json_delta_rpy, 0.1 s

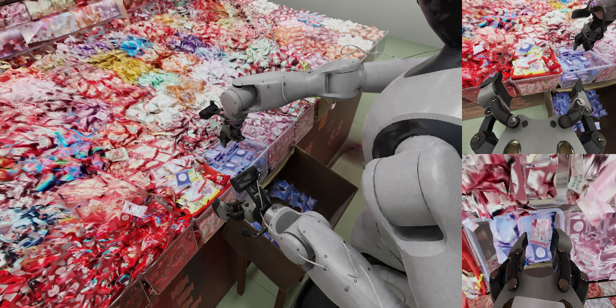R 564 -16 143, 26 -9 -96, -8 -99 7, 46. L 358 232 242, 95 -17 -26, -18 -98 1, 121. Camera 41 650 882, 44 -58 -69, -79 -61 0

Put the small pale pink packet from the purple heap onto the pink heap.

{"right": {"position": {"x": 0.3, "y": 0.0, "z": -0.1}, "grip": 0.37}}
